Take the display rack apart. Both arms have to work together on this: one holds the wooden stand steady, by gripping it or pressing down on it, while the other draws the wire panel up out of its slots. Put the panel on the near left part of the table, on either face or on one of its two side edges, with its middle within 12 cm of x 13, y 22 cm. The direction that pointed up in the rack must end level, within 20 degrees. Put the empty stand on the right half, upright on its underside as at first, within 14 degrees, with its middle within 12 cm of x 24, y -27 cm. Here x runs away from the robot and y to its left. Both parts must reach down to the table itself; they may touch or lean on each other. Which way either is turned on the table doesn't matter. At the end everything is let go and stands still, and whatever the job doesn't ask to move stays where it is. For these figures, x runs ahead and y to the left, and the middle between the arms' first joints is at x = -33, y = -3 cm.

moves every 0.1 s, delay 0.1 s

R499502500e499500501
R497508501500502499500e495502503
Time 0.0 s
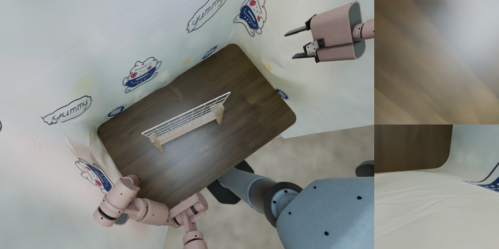C580 R590641347463584539445446564082e625532258 L438700210493600501511500599082e487668193

R495515501499504499500e492504506
R492523501499505498500e488506511
R489531499498506498500e485508514
R486537496498506498500e482510517
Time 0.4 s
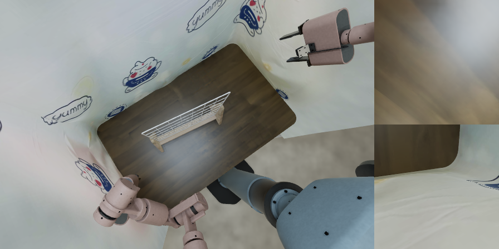C580 R588649347467586540449449569082e622533261 L438700210493600501511500599082e487668193

R484542493498508499500e481512520
R481546489498509500500e479514522
R479548484497509501500e477517523
R477551479497510502500e476520525
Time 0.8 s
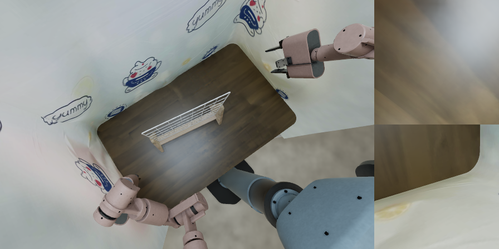C580 R581666344473587541460451577082e614538270 L438700210493600501511500599082e487668193

R475551473496511504500e476523526
R471549467496510506500e477525526
R472548462495512508500e477528528
R472543457493514510500e478530526
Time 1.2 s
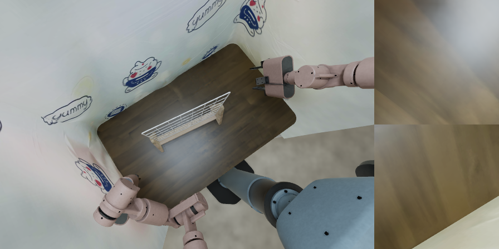C580 R570686333472587541479453586082e605548280 L438700210493600501511500599082e487668193

R472539454493513511500e479532525
R473534450492514512500e480534524
R474528450491515512500e482535523
R477522453490517513500e484535521
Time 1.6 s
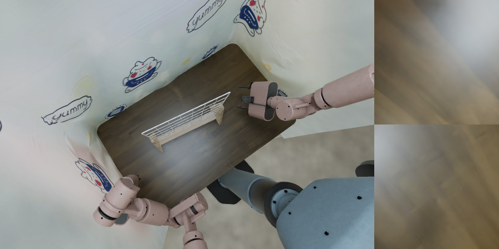C580 R558700315466586539507461592082e597560291 L438700210493600501511500599082e487668193

R479516455490518513500e486535519
R483512459490517512500e488535517
R485508463490517511500e490534514
R488505469491516510500e491531512
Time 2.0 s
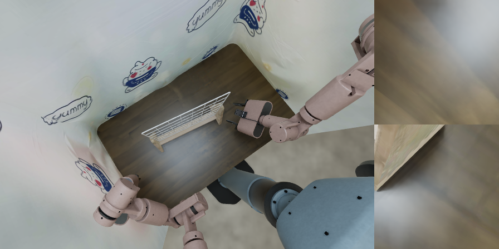C580 R549705298459584536539480590082e592574299 L438700210493600501511500599082e487668193

R491504474492516509500e492529510
R493502479493514507500e494525507
R496501484494511505500e496520506
R498501489496508504500e497514504
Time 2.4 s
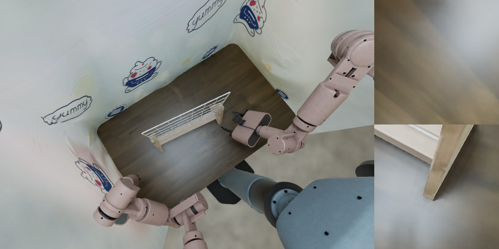C580 R545706289457582537560496580081e590585303 L438700210493600501511500599082e487668193

R499501493498504502500e498509501
R500501496e499504500
R500501498
hold
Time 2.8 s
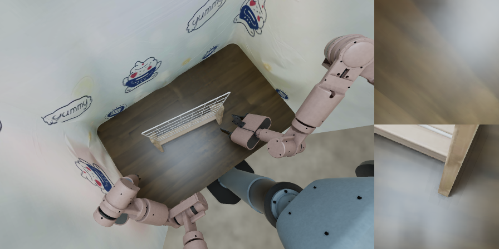C580 R544706286456582537565500576082e589588304 L438700210493600501511500599082e487668193

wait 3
L501501501499501501500e501501500
L505502503497505502500e505504499
L511504507495511504500e509508498
L516506511494516506500e515511497
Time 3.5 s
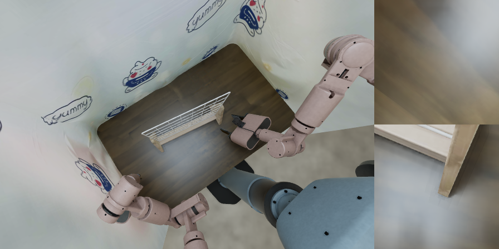C580 R544706286456582537565500576082e589588304 L440700211491600498516503599082e489670192

L522508515493520507500e519513496
L528509517493521507500e521514496
L532509519493522506500e522514495
L534508520494522506500e523512496
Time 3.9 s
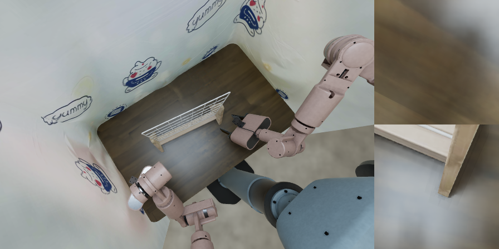C580 R544706286456582537565500576082e589588304 L449703217480598492542516589082e496675190

L535507519495521505500e523511496
L533506516496518504500e520509496
L526504512498514503500e516507496
L517503508499509502500e510504497
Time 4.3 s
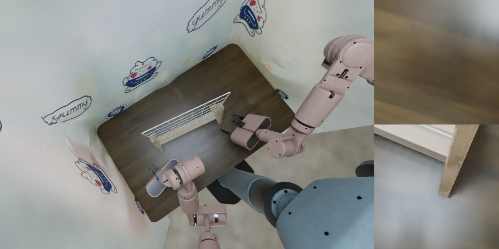C580 R544706286456582537565500576082e589588304 L462706224470595493564525572082e504679189

L507502503500503501500e504502499
hold
hold
hold
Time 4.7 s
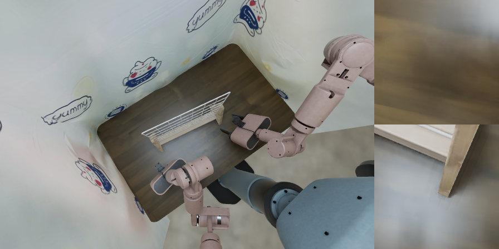C580 R544706286456582537565500576082e589588304 L465706226469595494568527569082e507680188

hold
L499501503501501500500e500501499
L499505512504502503500e503504496
L500510524507504506500e508509490
L504513535510508507500e511513485
L510514544514510508500e514515480
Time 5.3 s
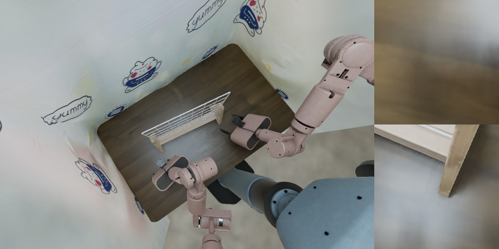C580 R544706286456582537565500576082e589588304 L465709234464593504570524567082e509683185

L519514549516511507500e517517476
L530512551517513506500e519516474
L541508550518514504500e520516472
L549503548519514502500e520514473
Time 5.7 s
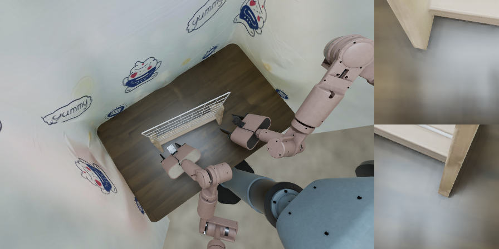C580 R544706286456582537565500576082e589588304 L474713256458584533579516560082e516689177

L553501541517513500500e519512475
L551499531514512498500e516509478
L542496522511509498500e512506483
L526498511507505499500e508504489
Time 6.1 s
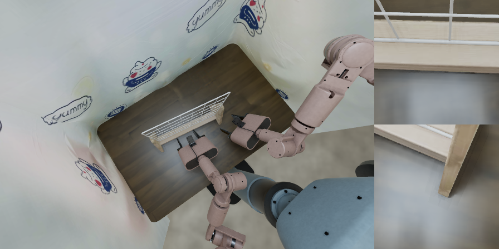C580 R544706286456582537565500576082e589588304 L495712272466573559588503547082e523693168

L510500503502502500500e503502495
hold
hold
hold
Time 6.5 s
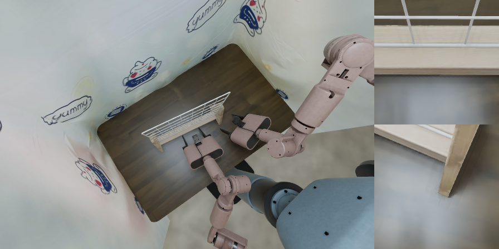C580 R544706286456582537565500576082e589588304 L500712274468571563590501544082e524694165

hold
R499500504500505500460 L498495504500500500489
R497500508500509500460 L497490507500500500489
R496500508500510500480 L497488508500501500495e482495514
R496500506500508500492e500515508 L498490507e478496511
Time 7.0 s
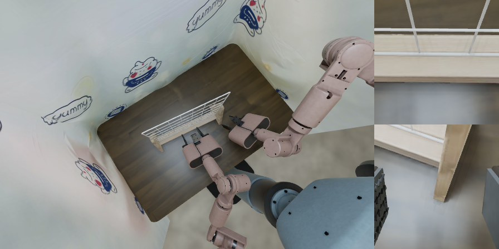C580 R543706289460582541571500571044e589589304 L498709276468571563589501545072e523693168

R496501506500509500500e501519510 L496489508
R497502507499511500500 L496489508
R497501507499510500500 L497488508
R497501506500508500500 L497490506e483494511
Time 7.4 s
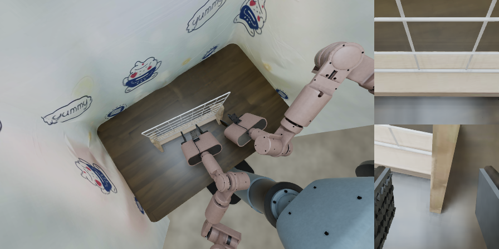C580 R541706292466582546580500560039e588595305 L497705278468571563590501544071e517691172

R497501506500508500500e500514504 L498491506e479494510
R497500506500508500500e500516506 L496490507
R497501504499508500500 L497490506
R498501505500507500500 L498491505
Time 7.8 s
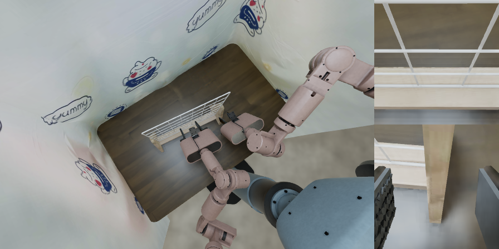C580 R540706295471582550587500550039e588599306 L496701281468571563590501544071e512689177

R498501505500506500500 L498493505e488494508
R499501502500504500500 L499496503e486496505
R499503502 L498499504
R498505503e502508505 L498503504
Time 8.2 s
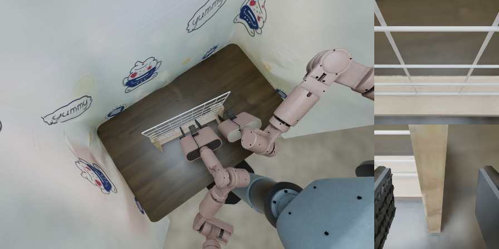C580 R539706297475582552590500543039e587601305 L496699283468571563590501544071e510687180

R498505503e502509506 L497504504
R499505503 L498504504
R499504503 L498504503e491499500
R499504503 L498504503e490499500
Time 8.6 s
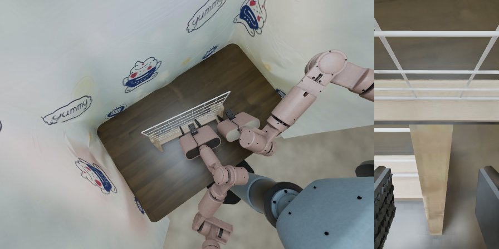C580 R539708297475582552590500543039e587603306 L495700285468571563590501544071e509687180

R499504502 L497503502
R499503502 L499502502
R499503502 L499502502
R500503501 L499502502
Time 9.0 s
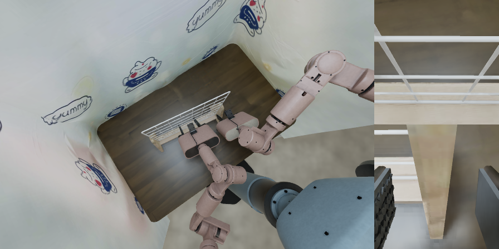C580 R538709298475582552590500543039e587604307 L494702286468571563590501544071e506686180

R500502501 L499502502
R499502502 L499502502
R499502502 L499502502
R500502501 L499502501
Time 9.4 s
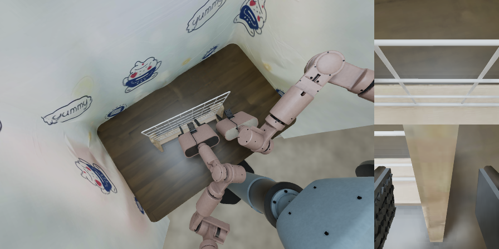C580 R538710299475582552590500543039e587605307 L494702286468570563590501544071e506686180

R500502501e502506504 L499501501e493499500
R500502502e502506505 L499502501e493499500
R500503501 L499502501
R499502501 L499502502
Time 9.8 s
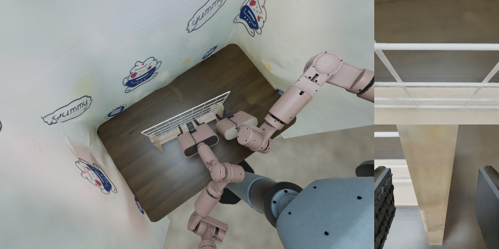C580 R538711299475582552590500543039e588607308 L493703287468571563590501544071e504686180

R499502501 L499502502
R499502502 L499501501
R500502501 L500501501
hold
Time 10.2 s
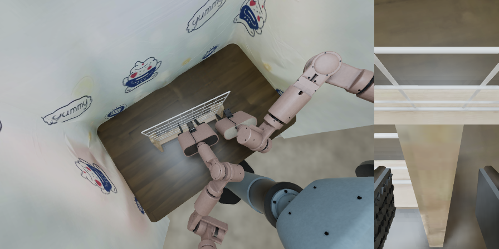C580 R537712300475582552590500543039e588607308 L494704288468570563590501544071e504686180

hold
hold
hold
R500500500500500500461 L500500500500500500460
R500500500500500500461 L500500500500500500460
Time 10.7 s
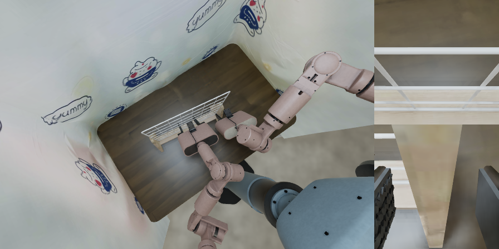C580 R537712300475582552590500543026e588608308 L493704288468570563590501544061e504686180

R500500500500500500487 L500500500500500499460
R500500500500500500488 L500500500500500500460
R500500500500500500488 L500500500500500500460
R500500500500500500488
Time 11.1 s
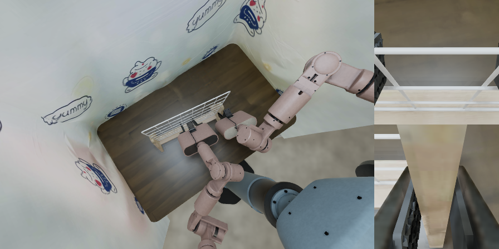C580 R537712300475582552590500543013e588608308 L493704288469571563590501544052e504686180

L500494500
L500488500
L500486501
L500485501
L500484500
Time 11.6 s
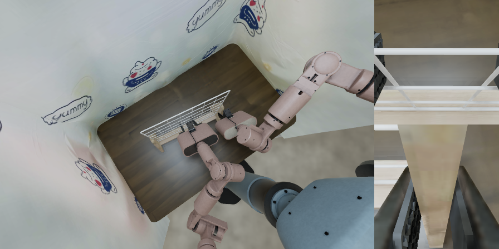C580 R537712300475582552590500544013e588608308 L493701287468571562590501544052e504684182

L500485500
L500485501
L500486501e493493508
L500485501e491492508
